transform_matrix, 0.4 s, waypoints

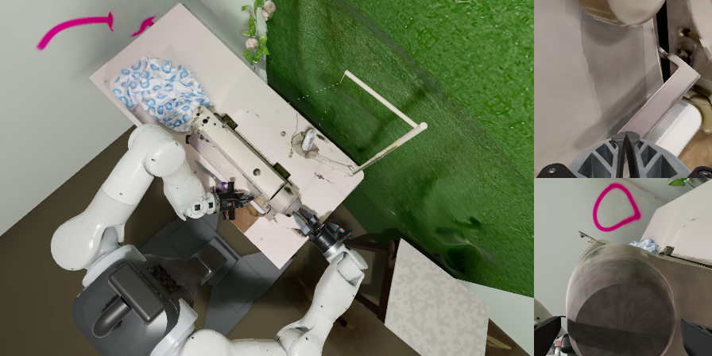R 448 -143 161, 6 100 -3, 45 -6 -89, 79. L 376 34 48, 67 -46 -59, -69 -67 -26, 0. Camera 326 -98 1133, 14 13 -98, 69 -72 1
right matrix: 0.892 0.447 0.060 0.448 -0.039 -0.056 0.998 -0.143 0.449 -0.893 -0.032 0.161; gripper: 0.079
left matrix: 0.276 -0.693 0.666 0.376 -0.576 -0.674 -0.463 0.034 0.769 -0.256 -0.586 0.048; gripper: 0.000

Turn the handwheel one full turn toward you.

right matrix: 0.941 0.333 0.061 0.449 -0.047 -0.050 0.998 -0.132 0.335 -0.942 -0.031 0.161; gripper: 0.068
left matrix: 0.280 -0.695 0.663 0.375 -0.585 -0.671 -0.456 0.036 0.761 -0.260 -0.594 0.044
